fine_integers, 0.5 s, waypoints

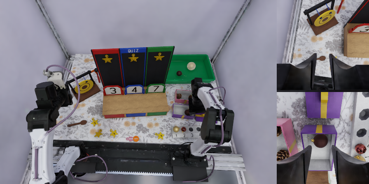R 283 -343 75, -3 -32 -95, -100 6 1, 45. L 226 338 304, 81 12 -58, 14 -99 -1, 28. Camera -148 -20 999, 51 1 -86, 4 -100 1
28285,-34277,7522,19818,-20931,3107,4503,22584,33833,30360,-27223,-1895,-14101,2835

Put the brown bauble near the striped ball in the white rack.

28626,-33730,7114,19790,-21352,2882,4582,22608,33852,30361,-27213,-1891,-14116,2838
